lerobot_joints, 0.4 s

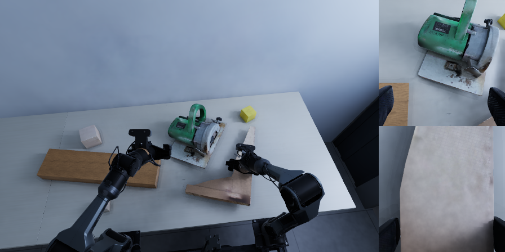R joints 24 93 -40 -22 33 56, 275 -242 48, 25 -12 -96, -31 -95 4, 90. L joints -29 71 -60 -2 40 -19, 301 130 278, 62 -34 -71, -24 -94 24, 99. Camera -125 32 1053, 55 -4 -83, -9 -100 -2
{"right_j1.pos": 23.9, "right_j2.pos": 92.7, "right_j3.pos": -39.6, "right_j4.pos": -21.8, "right_j5.pos": 33.4, "right_j6.pos": 56.4, "right_grip.pos": 90, "left_j1.pos": -29.1, "left_j2.pos": 71.0, "left_j3.pos": -60.1, "left_j4.pos": -1.9, "left_j5.pos": 40.4, "left_j6.pos": -18.7, "left_grip.pos": 100}

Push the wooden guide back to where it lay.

{"right_j1.pos": 14.0, "right_j2.pos": 90.3, "right_j3.pos": -34.7, "right_j4.pos": -19.4, "right_j5.pos": 26.2, "right_j6.pos": 42.6, "right_grip.pos": 50, "left_j1.pos": -29.1, "left_j2.pos": 71.0, "left_j3.pos": -60.1, "left_j4.pos": -1.9, "left_j5.pos": 40.4, "left_j6.pos": -18.7, "left_grip.pos": 100}
